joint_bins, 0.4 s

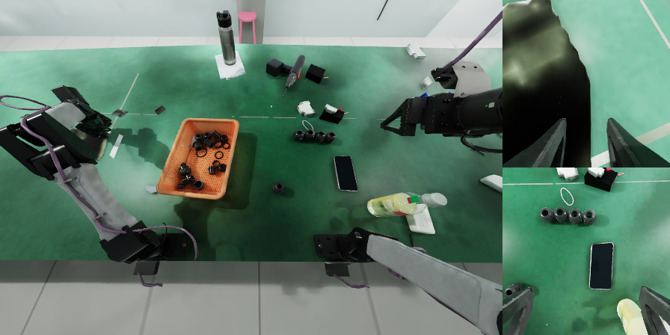R joints -13 73 89 -79 -7 -11, 271 -353 312, 48 1 -88, -1 -100 -2, 90. L joints 36 154 128 -29 -20 -26, 482 732 21, 24 59 -77, 93 -37 0, 35. Camera 53 3 569, 39 0 -92, 1 -100 0

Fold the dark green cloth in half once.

128 128 128 128 128 128 255 128 128 129 127 127 128 0
